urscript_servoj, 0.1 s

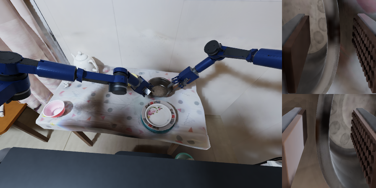R joints -12 62 -51 -43 -54 15, 589 -161 50, 0 58 -81, 1 81 58, 30. L joints 13 75 -78 -57 38 47, 538 -20 48, 37 -44 -82, -53 63 -57, 29. Torso joints 30. Base. Head 4 51. Camera 21 6 671, 62 5 -78, 7 -100 0
servoj([-0.2110, 1.0783, -0.8842, -0.7497, -0.9352, 0.2628]) # right
rq_move(154) # right
servoj([0.2290, 1.3097, -1.3585, -1.0001, 0.6596, 0.8272]) # left
rq_move(155) # left
set_torso([0.030])
set_base([0.000, 0.000, 0.0000])
set_head([0.0701, 0.8888])

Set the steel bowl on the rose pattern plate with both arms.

servoj([-0.2129, 1.0827, -0.8792, -0.7497, -0.9344, 0.2604]) # right
rq_move(156) # right
servoj([0.2310, 1.3149, -1.3497, -1.0001, 0.6566, 0.8313]) # left
rq_move(156) # left
set_base([0.000, 0.000, 0.0002])
set_head([0.0683, 0.8870])
